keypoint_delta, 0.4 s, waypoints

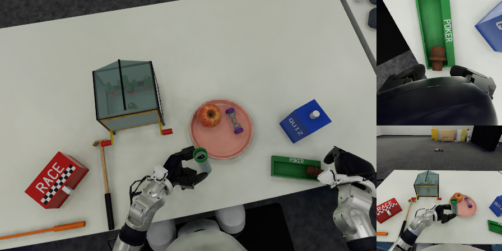R 388 688 86, -16 99 5, 25 -1 97, 40, tips -20 59 132, -22 105 125, -47 35 52. L 41 654 89, 97 -24 2, 6 31 95, 32, tips 21 65 132, 18 100 130, 49 36 55. Camera 755, 0 95 30, 100 0 0

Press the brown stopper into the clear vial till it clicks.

R501518501501499503499500494t500500500i500499500 L500500500499490470502509530t500500500i500500500m500500500
